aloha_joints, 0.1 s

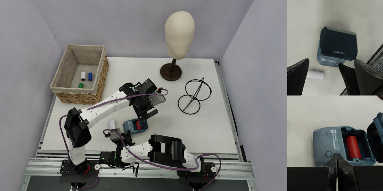R joints 86 124 76 -35 79 56, 183 61 57, 98 -3 -20, 6 -90 44, 0. L joints -51 110 103 -64 6 13, 252 -14 146, 12 -30 -94, -90 -43 2, 75. Camera -134 -28 991, 51 1 -86, 2 -100 0
[-0.887, 1.919, 1.790, -1.118, 0.109, 0.224, 0.78, 1.504, 2.167, 1.326, -0.610, 1.380, 0.977, 0.00]

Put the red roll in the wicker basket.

[-0.862, 1.886, 1.752, -1.194, 0.077, -0.024, 0.68, 1.494, 2.194, 1.312, -0.603, 1.274, 0.980, 0.00]
